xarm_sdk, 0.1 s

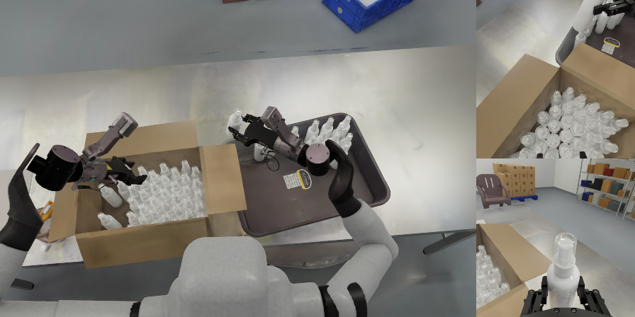R 499 -50 323, 61 77 -18, 79 -61 8, 38. L 381 238 317, 33 -40 -86, -77 -64 1, 50. Camera -39 -18 1206, 44 -3 -90, -8 -100 -1
right.set_servo_cartesian([498.9, -50.3, 323.0, 155.2, -78.4, 76.7])
right.set_gripper_position(453)
left.set_servo_cartesian([380.8, 238.4, 317.4, 179.6, -31.2, -50.2])
left.set_gripper_position(603)

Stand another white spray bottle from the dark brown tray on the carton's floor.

right.set_servo_cartesian([506.2, 15.9, 353.5, 146.2, -74.3, 90.9])
right.set_gripper_position(0)
left.set_servo_cartesian([381.5, 240.3, 318.4, 180.3, -30.2, -50.1])
left.set_gripper_position(611)
